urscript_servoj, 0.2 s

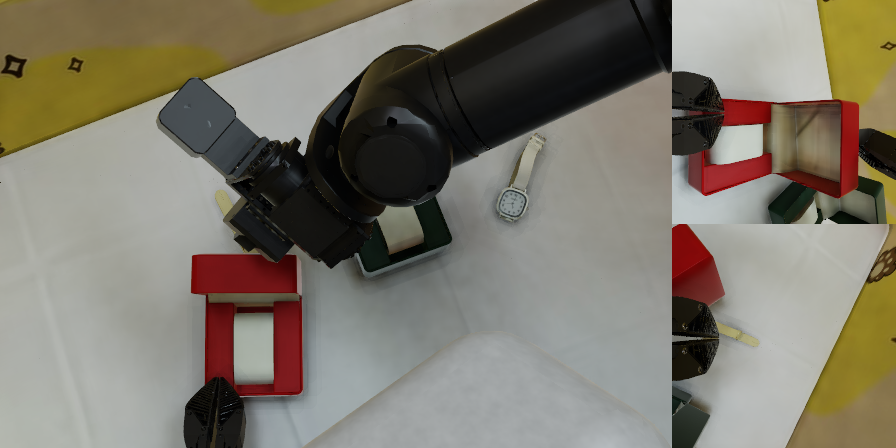R joints -97 -24 119 -111 -135 16 -50, 396 23 122, 31 19 -93, 52 -85 0, 0. L joints 53 21 -16 -133 3 18 9, 243 113 49, 78 -27 -57, -32 -95 1, 0. Camera 159 15 1013, 21 -8 -97, -34 -94 0
servoj([-1.6995, -0.4148, 2.0841, -1.9364, -2.3593, 0.2743, -0.8681]) # right
rq_move(255) # right
servoj([0.9255, 0.3609, -0.2769, -2.3279, 0.0597, 0.3170, 0.1530]) # left
rq_move(255) # left

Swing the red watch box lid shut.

servoj([-1.6995, -0.4139, 2.0841, -1.9345, -2.3599, 0.2753, -0.8667]) # right
servoj([0.9221, 0.3696, -0.2805, -2.3215, 0.0652, 0.3199, 0.1585]) # left
